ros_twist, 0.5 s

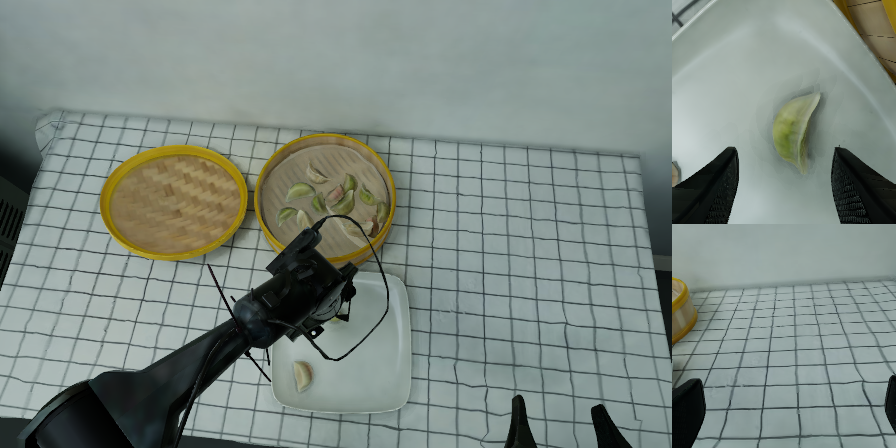R 180 -288 155, 96 1 -26, 0 -100 -6, 99. L 304 36 68, 4 -3 -100, 78 -63 4, 48. Camera 169 0 773, 38 4 -93, 9 -100 -1

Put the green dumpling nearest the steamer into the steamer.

right_twist: {linear: {x: 0.000, y: 0.000, z: 0.000}, angular: {x: 0.00, y: 0.00, z: 0.00}}
right_gripper: {position: 0.099}
left_twist: {linear: {x: 0.004, y: -0.003, z: -0.043}, angular: {x: 0.01, y: 0.01, z: 0.01}}
left_gripper: {position: 0.048}
